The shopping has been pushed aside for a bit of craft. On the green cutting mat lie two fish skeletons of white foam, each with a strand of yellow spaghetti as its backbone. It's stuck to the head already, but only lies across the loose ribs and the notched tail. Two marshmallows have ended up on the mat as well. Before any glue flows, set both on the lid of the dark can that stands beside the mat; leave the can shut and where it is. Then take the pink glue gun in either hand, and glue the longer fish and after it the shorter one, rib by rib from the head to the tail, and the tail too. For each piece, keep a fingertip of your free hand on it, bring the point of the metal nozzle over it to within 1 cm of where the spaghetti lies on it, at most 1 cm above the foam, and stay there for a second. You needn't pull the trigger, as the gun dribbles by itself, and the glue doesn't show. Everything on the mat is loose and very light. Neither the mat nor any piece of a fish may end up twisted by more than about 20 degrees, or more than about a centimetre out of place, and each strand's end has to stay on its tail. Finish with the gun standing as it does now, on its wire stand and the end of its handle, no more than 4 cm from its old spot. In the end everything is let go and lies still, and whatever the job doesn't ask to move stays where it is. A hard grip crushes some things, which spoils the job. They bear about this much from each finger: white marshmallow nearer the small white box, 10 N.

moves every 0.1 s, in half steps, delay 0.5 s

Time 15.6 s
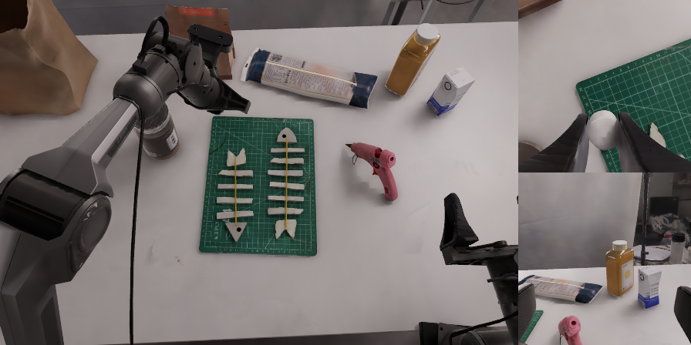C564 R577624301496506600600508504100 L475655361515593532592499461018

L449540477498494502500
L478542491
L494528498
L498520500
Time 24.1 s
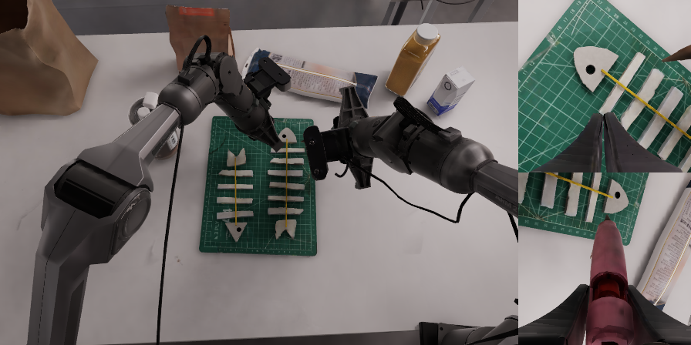C564 R533653343487584553479446581024 L503671351540592504553480418000

R494492502 L506496502
R494492502 L504498500
R494494502
R496494500
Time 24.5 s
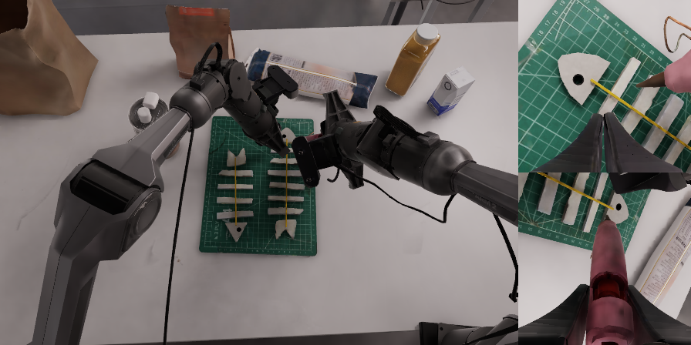C564 R530655344488582556471443577024 L506675350540592502551479417000

R498496500
hold
hold
hold
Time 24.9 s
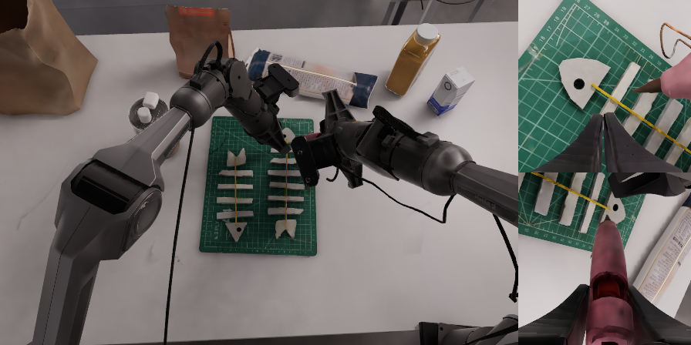C564 R530655344487581557471442576024 L506674351541591502551479417000

R500508498 L502506498
R498520498500498502490 L504512498498500502500
R496526498 L504520496496500504500
R496528500 L502524496494498504500
R498530500 L496526494494498504500
R498530500 L492526494494498504500
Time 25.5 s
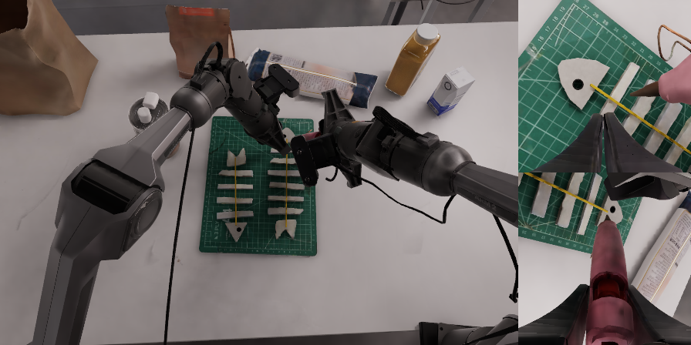C564 R529655344486581557471442576023 L507674351541591502551479417000

R498524500 L492528494494498504500
R498520500 L490532491494498506500
R500516500 L492524494494498506500
R502512498 L492516496496498504500
